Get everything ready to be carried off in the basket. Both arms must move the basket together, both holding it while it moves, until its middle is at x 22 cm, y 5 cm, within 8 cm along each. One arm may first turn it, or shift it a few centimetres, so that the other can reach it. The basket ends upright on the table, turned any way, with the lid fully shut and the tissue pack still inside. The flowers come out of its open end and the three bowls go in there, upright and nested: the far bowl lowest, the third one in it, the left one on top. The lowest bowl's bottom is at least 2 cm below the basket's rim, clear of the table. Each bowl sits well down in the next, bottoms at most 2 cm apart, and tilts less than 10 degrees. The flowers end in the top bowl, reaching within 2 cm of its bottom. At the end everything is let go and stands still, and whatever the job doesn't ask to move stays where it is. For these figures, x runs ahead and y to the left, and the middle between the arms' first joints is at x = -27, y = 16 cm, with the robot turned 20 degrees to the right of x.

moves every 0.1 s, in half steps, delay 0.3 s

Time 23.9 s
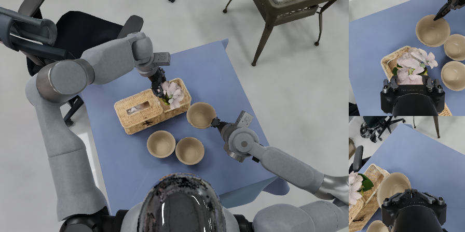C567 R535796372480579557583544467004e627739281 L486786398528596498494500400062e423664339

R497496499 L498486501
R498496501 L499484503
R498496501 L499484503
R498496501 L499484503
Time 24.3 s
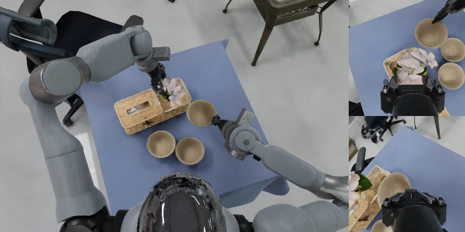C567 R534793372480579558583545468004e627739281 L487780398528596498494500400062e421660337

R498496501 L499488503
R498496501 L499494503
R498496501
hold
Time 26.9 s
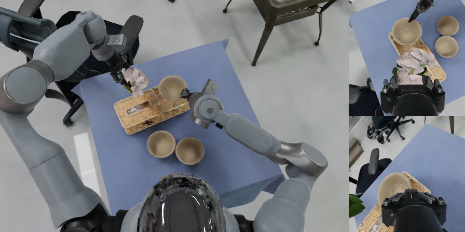C567 R505791400479578559583546469004e600750310 L451771404528596498491500400062e404659329

R505548497
R502534499
R502528499
R502518499
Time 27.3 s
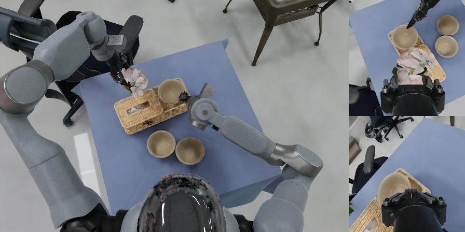C567 R505801401479578558583546469004e598752309 L451771404528596498491500400062e404660329

R503512498e497510490
R503508498
R501506497
R502506499
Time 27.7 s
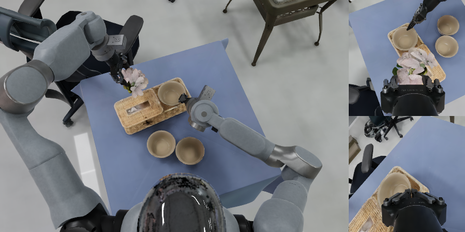C567 R505805401479578558583546469004e597753308 L451771404528596498491500400062e404660329

R502506499
R502506499
R502506499
R502506499
R503504498
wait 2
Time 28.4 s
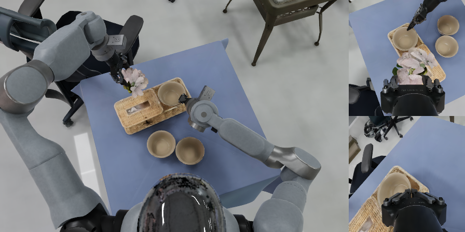C567 R505805401479579558583546468004e597754307 L451771404528596498491500400062e404660329

hold
R502502499500500500514
R502502499500500500509
R501500502500500500506
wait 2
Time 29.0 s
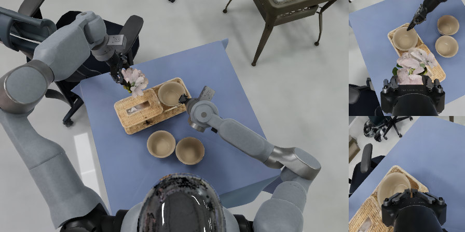C567 R505806401479579558583546468009e597754307 L451771404528596498491500400062e404660329

hold
R507478489
R510454478
R517440453501496502522
R519440433504490502522
R528464414503486501516
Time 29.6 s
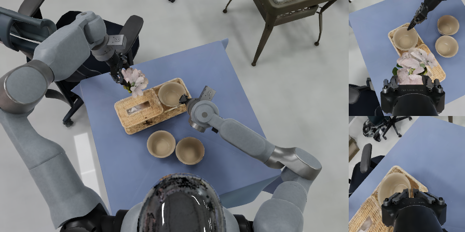C567 R506804399480579557583545467012e598754306 L451771404528596498491500400062e404660329

R530484401501484502505
R533496397501484502500
R533498397500484500500e563484417
R531504398500486500500e556484414
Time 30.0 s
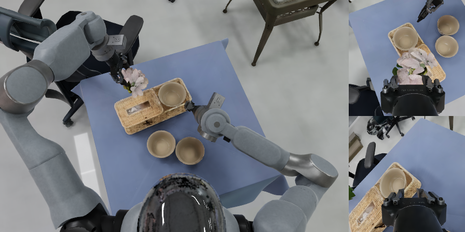C567 R512795385476579557585545473034e609750299 L451771404528596498491500400062e404660329

R530510401501488502500
R534520399498490501500
R534524399498494501500
R531528403
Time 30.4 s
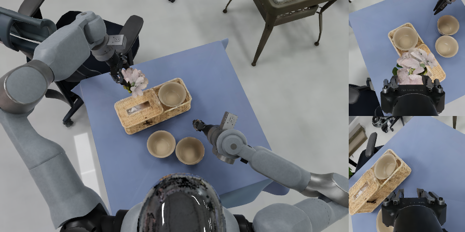C567 R519796366471578555587545482035e622746283 L451771404528596498491500400062e404660329

R528534402498496501500e536454419
R522532420e524462435
R518526436
R508510465
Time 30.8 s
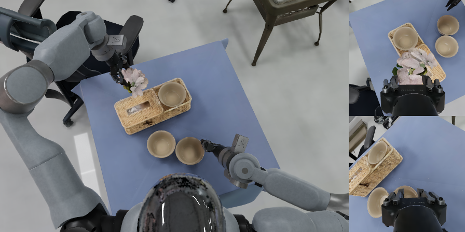C567 R526801347468578554588546485035e632736268 L451771404528596498491500400062e404660329

R500504484
R495496499
R496496500
R497496499
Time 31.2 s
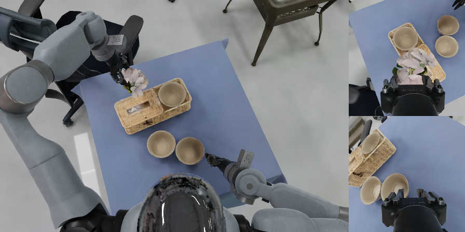C567 R530806337468579553588545485035e635731259 L451771404528596498491500400062e404660329

R497496499
R496496500
R495496499
R495496499
R495496499
R496496500
R496496500
R496498500
R496498500
R497496499
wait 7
R489518509
R480538517
R479548519
R483546522
R486540524
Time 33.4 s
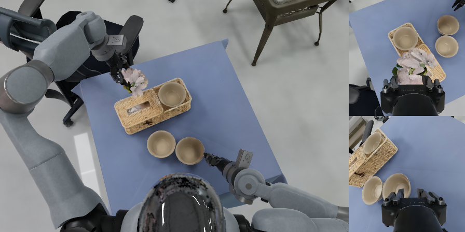C567 R528807338467578553587546486035e634733260 L451771404528596498491500400062e404660329

R488538523
R495522515501500497465
R499510505499500498465
R499502503500498500477
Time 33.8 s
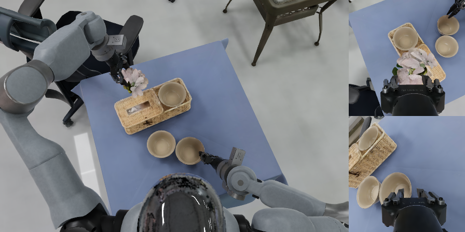C567 R524815342467578553587546485035e630741263 L451771404528596498491500400062e404660329

hold
R504504502
R504504502
R505504501
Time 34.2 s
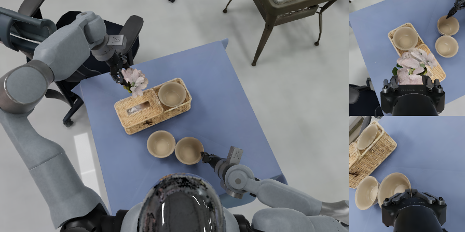C567 R523817343467578553587546486004e629743264 L451771404528596498491500400062e404660329

R512478500
R518454499e512480488
R510422501e513480490
R502408499
R497416502
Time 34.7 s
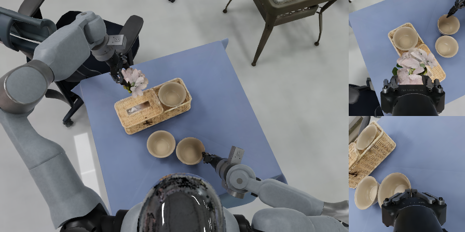C567 R525815343468579552588546486004e629741263 L451771404528596498491500400062e404660329

R497430506
R499464503
R498484504
R501498502
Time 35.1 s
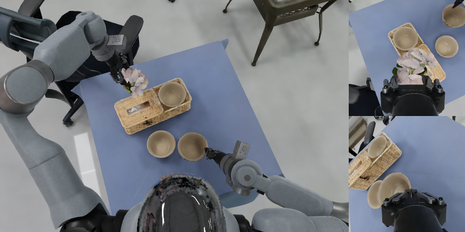C567 R526799343468579552588546485004e632737263 L451771404528596498491500400062e404660329

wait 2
R490488527
R481478551
R474470582
R471468596
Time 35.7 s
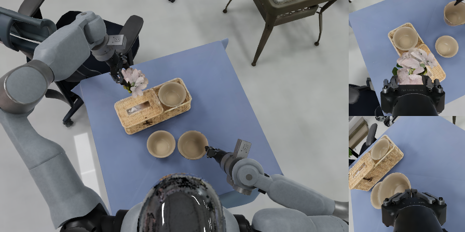C567 R525796343467579552588546486004e631737265 L451771404528596498491500400062e404660329

R468472607e439558578
R466476608e436550577
R466486608
R469492609
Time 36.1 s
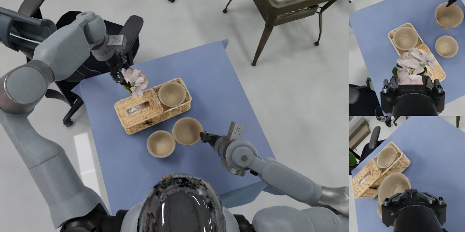C567 R520791358467579552588546486004e624746276 L451771404528596498491500400062e404660329

R469500606
R467506605501502502497
R467508603
R471510601
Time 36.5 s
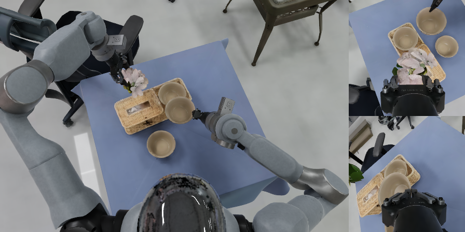C567 R513788379467578553588546487004e612753291 L451771404528596498491500400062e404660329

R477524576
R485542550
R496552521
R500548507
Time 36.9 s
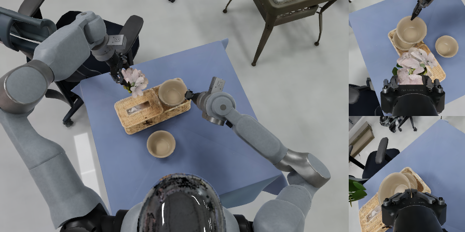C567 R506789398466577553587547487004e601754303 L451771404528596498491500400062e404660329

R502542499
R500538496
R499528498
R499524498
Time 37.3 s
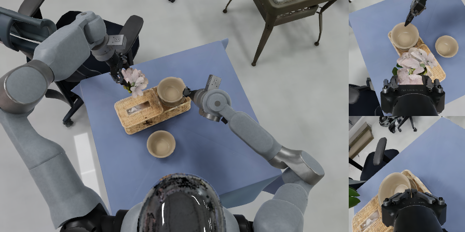C567 R505797403466577554587547487004e598755305 L451771404528596498491500400062e404660329

R500514500
R500508500
R500504500
hold
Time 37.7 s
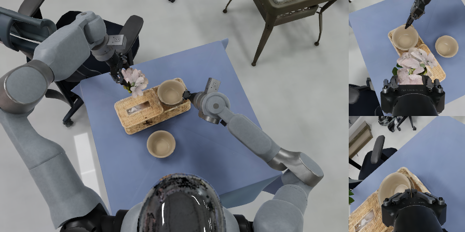C567 R505802403466578553587547486004e598757304 L451771404528596498491500400062e404660329

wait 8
R500500500498500501514
R500500500498500501509
R500500500500500500507
hold
hold
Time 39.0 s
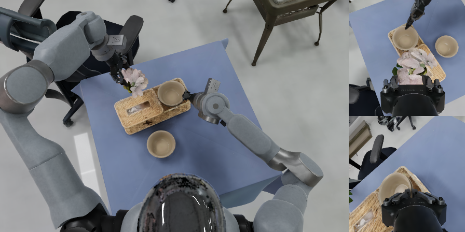C567 R505803403466578553587547486008e598757303 L451771404528596498491500400062e404660329

hold
R507472489
R515446478
R510440450498504501522
R501448423497508502522
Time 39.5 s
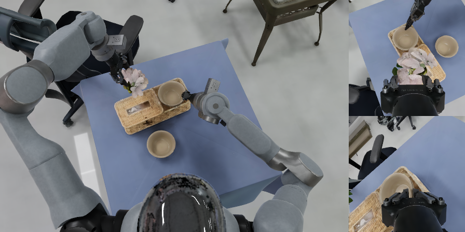C567 R505802402467578553587547486012e598757303 L451771404528596498491500400062e404660329

R484474398492508502516
R480492391490508503505
R478506388490508503500
R480514387491508501500
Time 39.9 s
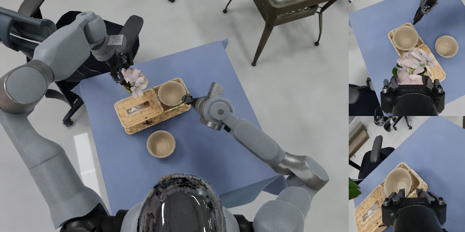C567 R507793391469580552586546480032e601757300 L451771404528596498491500400062e404660329

R478522388494504501500
R475526390495502503500
R480536391e512512461
R480538394497500499500e510510462
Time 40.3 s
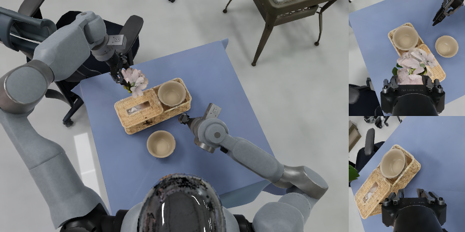C567 R503795369472583549584546471035e602761293 L451771404528596498491500400062e404660329

R486534413
R485530427
R495516464
R497506483
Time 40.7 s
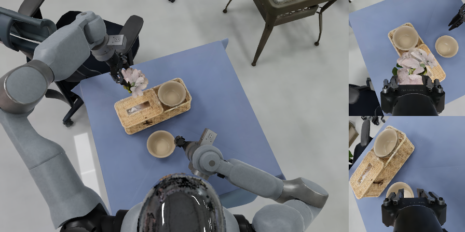C567 R500802349473583548583546468035e603764285 L451771404528596498491500400062e404660329

hold
hold
hold
hold
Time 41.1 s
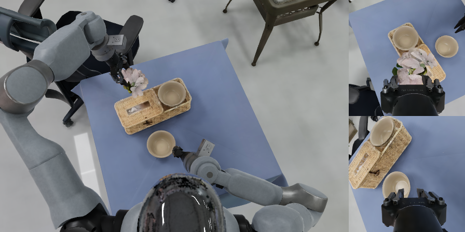C567 R498805342472584547583545468035e603766281 L451771404528596498491500400062e404660329

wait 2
R492518507
R483538515
R482552517
R483550519
R488544519
R490540518
R494526510497500499465
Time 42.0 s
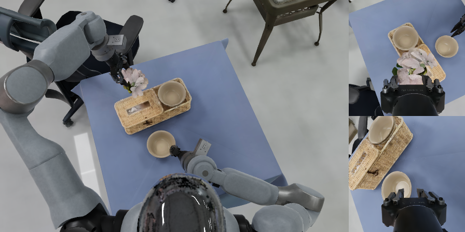C567 R495811345472583548583546469035e601767281 L451771404528596498491500400062e404660329

R497512502497500499465
R498502501500500500477
hold
hold
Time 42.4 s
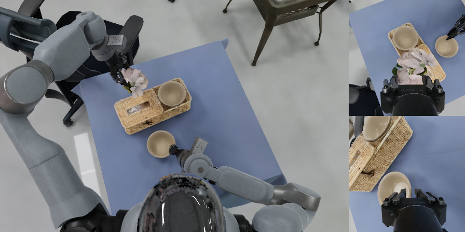C567 R493817348472584547583546468014e599768282 L451771404528596498491500400062e404660329

hold
R500480500
R500458500
R495424503
R493408504
